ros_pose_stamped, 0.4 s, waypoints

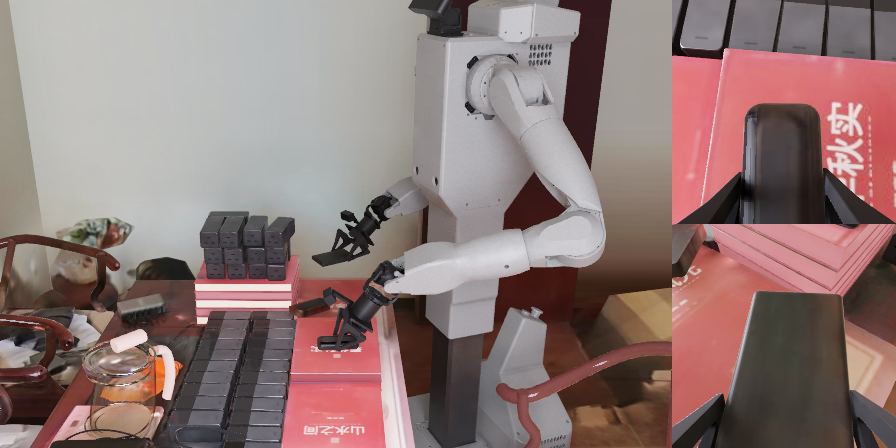R 303 -230 118, 79 26 -56, 30 -95 -2, 74. L 516 310 127, 56 -19 -81, -28 -96 3, 47. Camera 1053 1762 996, -32 -88 -34, -94 34 0
right_pose: {position: {x: 0.3034, y: -0.2303, z: 0.1176}, orientation: {x: -0.873, y: -0.131, z: -0.463, w: 0.081}}
right_gripper: {position: 0.0745}
left_pose: {position: {x: 0.5164, y: 0.3103, z: 0.1266}, orientation: {x: 0.942, y: -0.131, z: 0.305, w: 0.056}}
left_gripper: {position: 0.0465}

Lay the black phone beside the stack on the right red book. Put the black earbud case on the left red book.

right_pose: {position: {x: 0.2958, y: -0.1516, z: 0.1130}, orientation: {x: -0.865, y: -0.175, z: -0.457, w: 0.108}}
right_gripper: {position: 0.0342}
left_pose: {position: {x: 0.5599, y: 0.4041, z: 0.1182}, orientation: {x: 0.937, y: -0.156, z: 0.307, w: 0.055}}
left_gripper: {position: 0.0020}
